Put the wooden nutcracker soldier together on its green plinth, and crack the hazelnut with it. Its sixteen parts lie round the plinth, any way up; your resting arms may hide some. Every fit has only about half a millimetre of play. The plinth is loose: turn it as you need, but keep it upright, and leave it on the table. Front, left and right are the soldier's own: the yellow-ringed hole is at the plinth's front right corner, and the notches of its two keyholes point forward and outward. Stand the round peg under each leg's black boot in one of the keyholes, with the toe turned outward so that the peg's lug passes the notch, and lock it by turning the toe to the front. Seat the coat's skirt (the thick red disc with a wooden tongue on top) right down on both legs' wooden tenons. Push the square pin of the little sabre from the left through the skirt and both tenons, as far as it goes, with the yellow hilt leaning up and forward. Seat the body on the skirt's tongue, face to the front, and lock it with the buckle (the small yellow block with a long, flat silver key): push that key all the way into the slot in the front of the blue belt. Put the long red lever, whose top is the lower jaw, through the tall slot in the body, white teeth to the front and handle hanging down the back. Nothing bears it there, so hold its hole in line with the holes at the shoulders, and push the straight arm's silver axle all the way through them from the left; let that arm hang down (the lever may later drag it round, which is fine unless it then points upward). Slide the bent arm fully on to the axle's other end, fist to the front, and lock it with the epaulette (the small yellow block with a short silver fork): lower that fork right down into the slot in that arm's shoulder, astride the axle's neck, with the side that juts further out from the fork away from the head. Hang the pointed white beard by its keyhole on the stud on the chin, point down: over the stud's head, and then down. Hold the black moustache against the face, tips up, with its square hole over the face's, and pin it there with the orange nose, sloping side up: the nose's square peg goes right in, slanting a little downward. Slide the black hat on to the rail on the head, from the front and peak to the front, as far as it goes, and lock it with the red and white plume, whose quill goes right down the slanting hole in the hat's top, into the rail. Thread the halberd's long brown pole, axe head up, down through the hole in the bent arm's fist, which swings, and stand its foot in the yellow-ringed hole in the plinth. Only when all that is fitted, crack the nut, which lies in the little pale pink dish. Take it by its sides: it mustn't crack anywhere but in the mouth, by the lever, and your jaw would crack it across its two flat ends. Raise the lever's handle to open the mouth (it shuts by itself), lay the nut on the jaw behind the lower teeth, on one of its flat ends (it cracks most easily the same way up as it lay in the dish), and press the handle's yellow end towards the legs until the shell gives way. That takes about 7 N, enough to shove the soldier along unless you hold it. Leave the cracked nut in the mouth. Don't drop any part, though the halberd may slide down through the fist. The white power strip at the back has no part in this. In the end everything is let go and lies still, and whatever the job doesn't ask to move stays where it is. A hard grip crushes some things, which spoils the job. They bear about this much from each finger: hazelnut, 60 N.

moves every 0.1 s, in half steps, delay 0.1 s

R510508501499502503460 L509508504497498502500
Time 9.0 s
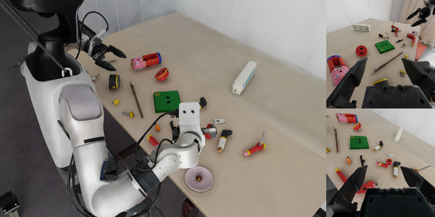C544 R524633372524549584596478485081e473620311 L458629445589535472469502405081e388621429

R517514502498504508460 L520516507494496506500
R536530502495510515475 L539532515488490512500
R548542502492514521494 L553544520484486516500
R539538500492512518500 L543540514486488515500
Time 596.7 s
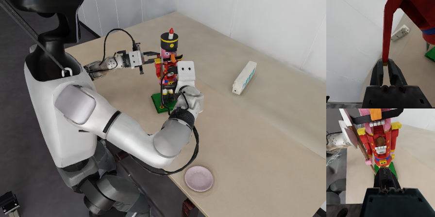C544 R507628415473539588596513524000e500608333 L495626454596499529517584448011e410635426

R495514503
R497510502
R497508502
R496508500
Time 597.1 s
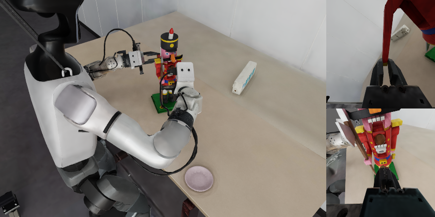C544 R507629416473539588596514523000e500609333 L495626454596499529517584448011e410635426

R497508499
R497508499
R498506501
hold
hold
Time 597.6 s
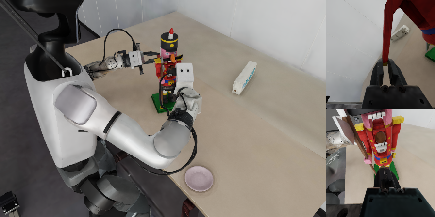C544 R507630416473540588596513524000e500609333 L495626454596499529517584448011e410635426

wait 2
R500498504
R500496512
R497496515
R497500515
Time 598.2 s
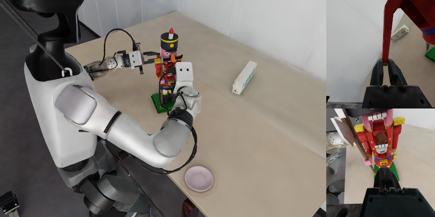C544 R506630418473539588596513524000e500609335 L495626454596499529517584448011e410635426

R500500512
R501500509
R500500504
hold
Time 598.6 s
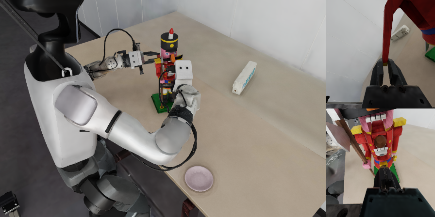C544 R506630419473540588596513523000e500609336 L495626454596499529517584448011e410635426

hold
hold
hold
hold
hold
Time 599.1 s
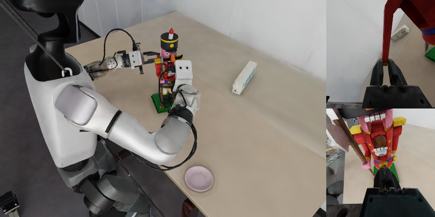C544 R506630419473540588596513523000e500609336 L495626454596499529517584448011e410635426

L502508499492502498490
L502516496484502496490
L504528491472500491490
L504534486466500490490
L503528489473500493490
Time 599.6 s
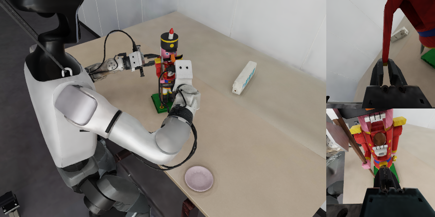C544 R506630419473540588596513523000e500609336 L496629453596498529520577440011e410636424

L503524489475502494490
L505522488478500494490
L504522486478500494490
L503520489481500495490
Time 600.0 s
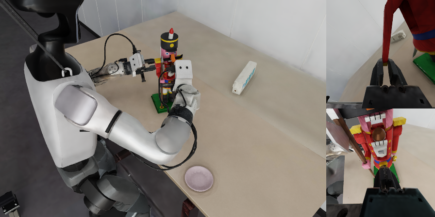C544 R506630419473540588596513523000e500609336 L496633451595498530523567429011e411638421

L503516489484502496490
L503516489484502496490
L505516488484502496490
L503516489484502496490
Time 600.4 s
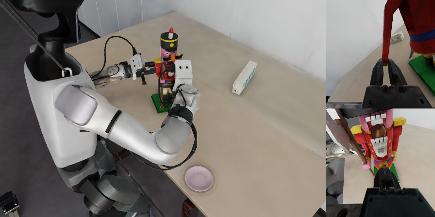C544 R506630419473540588596513523000e500609336 L497635449595498530525558423011e411639418

L502512492489500497490
L500508493
L501506495
L501504495
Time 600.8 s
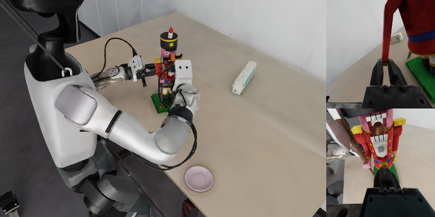C544 R506630419473540588596513524000e500609336 L497636449595498530526555421011e411639417

L501504495
L501504495
L501504495
L502504496
L501502497
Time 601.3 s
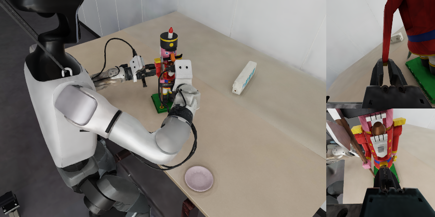C544 R506630419473540588596513523000e500609336 L497636449595498531527554420011e412639417

hold
L501504497498502501490
L502506496496502500490
L503508494490502499490
L502510492487500498490
L501510490486500496490
L502512492486500496490
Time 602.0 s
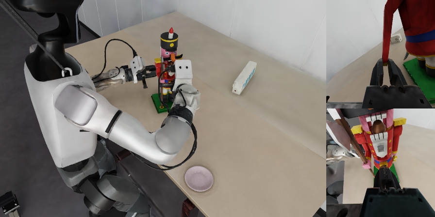C544 R506630419473540588596513523000e500609336 L498637447595498530527549417011e412639416

L502510492486500496490
L501510490486500496490
L502510487486502496490
L504510486486502496490
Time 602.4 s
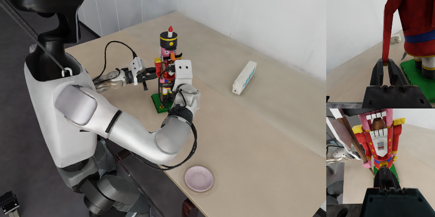C544 R506630419473540588596513523000e500609336 L498639446595498532529542414011e412640414

L505510485486502496490
L504512484485504497490
L505512481485504497490
L505512481485504497490
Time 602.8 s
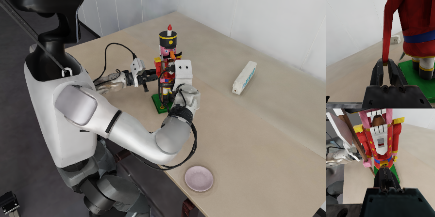C544 R506630419473540588596513523000e500609336 L498640445595499532531534411011e413640412

L507512480485504497490
L507510480484504496490
L506510478484504496490
L506510478484504496490
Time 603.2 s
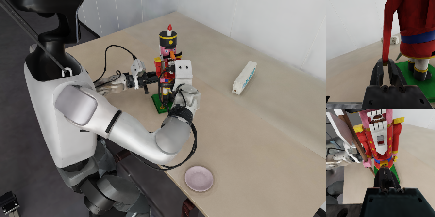C544 R506630419473540588596513523000e500609336 L499642443595499532531526409011e413641410

L505510481487504498490
L504508484490504499490
L504506486493504500490
L504506486495504499490
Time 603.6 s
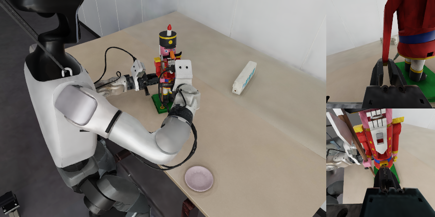C544 R506630419473540588596513523000e500609336 L499642442595499532532522408011e414641409

L504506486
L504506486
L504506486
L503504489
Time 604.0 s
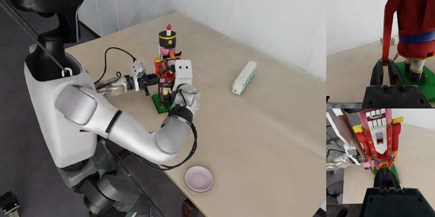C544 R506630419473540588596513523000e500609336 L499642442595498533532521408011e414641409

L503504489
L503504489
L502504492501504502490
L503502494
L501500497506504503490
L500500500510504506490
L500498500512504505490
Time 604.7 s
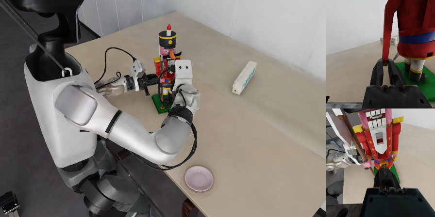C544 R506630419473540588596513524000e500609336 L499642442595499532531522408011e414641409

L499498503512502505490
L500498500509502504490
L500498500506502503490
hold
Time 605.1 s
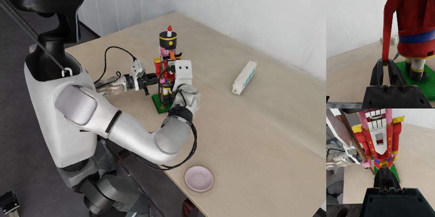C544 R506630419473540587596513523000e500609336 L499642442595499531531525408011e413641410

hold
hold
L500500500504500502516
L500500500503500501516
L501498502502500499512
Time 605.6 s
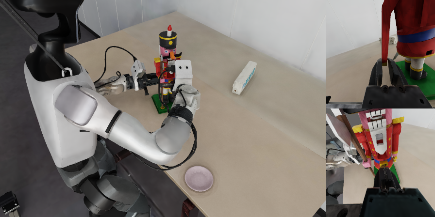C544 R506630419473540588596513523000e500609336 L499642441596500530529526408019e413641410

L498494508
L498496508
L499496505
L499498505
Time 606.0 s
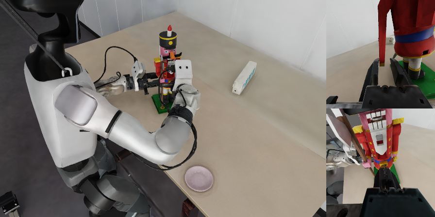C544 R506630419473540588596513524000e500609336 L499642441596500529528527408025e413641410

L495498503
L491500501
L485500497
L481498495
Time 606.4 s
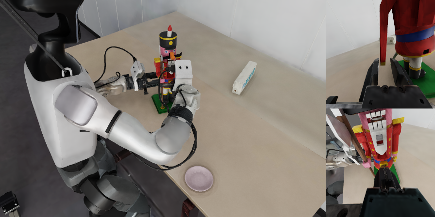C544 R506630419473540588596513523000e500609336 L498642441596500530529527408025e412641410

L481496495
L484496496
L485496495
L484498493
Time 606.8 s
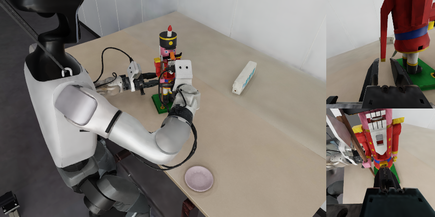C544 R506630419473540588596513523000e500609336 L495642440595499530529527408025e410640409

L485498495
L491498496
L496498498
hold
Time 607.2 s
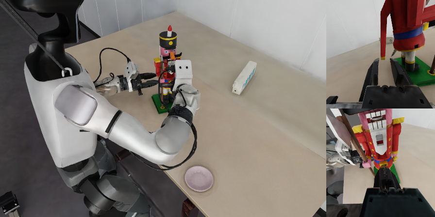C544 R506630419473540588596513523000e500609336 L493642440595499530529527408025e408640408

hold
hold
hold
hold
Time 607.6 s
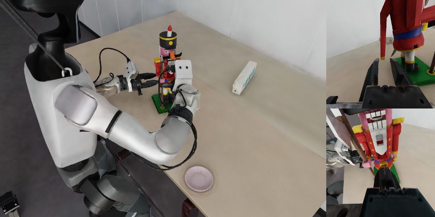C544 R506630419473540588596513523000e500609336 L493642440595499530529527408025e407640408

R501498497 L489500497
R502496492 L479498496
R505490481 L464496491
R506484471500498500500 L457494486
R506466462500496500530 L460496486
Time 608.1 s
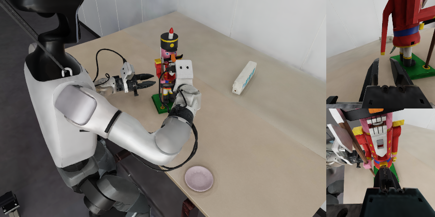C544 R507629417474541587596512523000e500607334 L487643438595500530529527408025e403639406

R504450459500494500530 L471494489
R501462469499496503520 L485496495
R500464477 L494498497
R504464479
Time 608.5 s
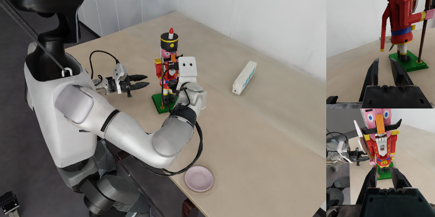C544 R508622411471541587596513526029e500603330 L484642437595499530529527408025e399638404

R507462477
R505468481
R504472484
R503480489
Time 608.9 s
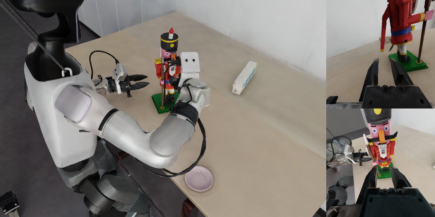C544 R509617408471541586596513526029e500599328 L484642437595499530529527408025e399638404

R504484491
R506486490501502502500
R507484489501504502500
R507484489
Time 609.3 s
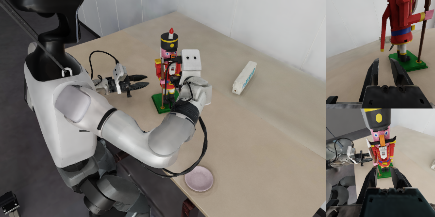C544 R509614407471541587596513526029e499598327 L483642437595499530529527408025e399638404

R506488490501504502500
R505492493
R504496495
R504500495
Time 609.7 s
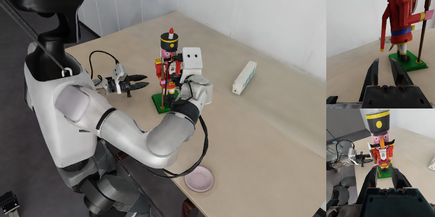C544 R510612406472540587596513525029e499597326 L483642437595499530529527408025e399638404

R504500495
R504500495
R505502497
R503502498
R503502498
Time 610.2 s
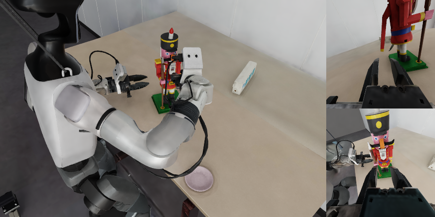C544 R510612405472540587596513524029e499597325 L483642437595499530529527408025e399638404

hold
hold
hold
hold
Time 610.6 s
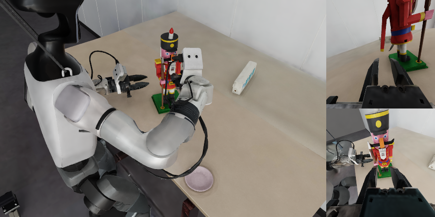C544 R510612405473540587596513524029e499597325 L483642437595499530529527408025e399638404

hold
hold
hold
hold
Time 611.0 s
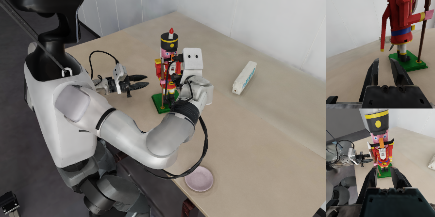C544 R510612405473540587596513524029e499597325 L483642437595499530529527408025e399638404

hold
hold
hold
hold
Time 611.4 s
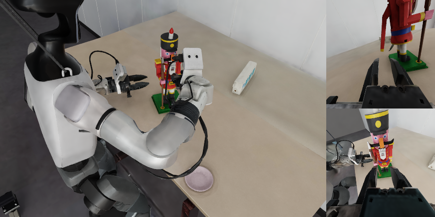C544 R510612405473540587596513524029e499597325 L483642437595499530529527408025e399638404

hold
hold
hold
hold
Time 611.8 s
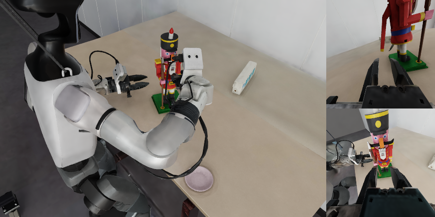C544 R510612405473540587596513524029e499597325 L483642437595499530529527408025e399638404

done
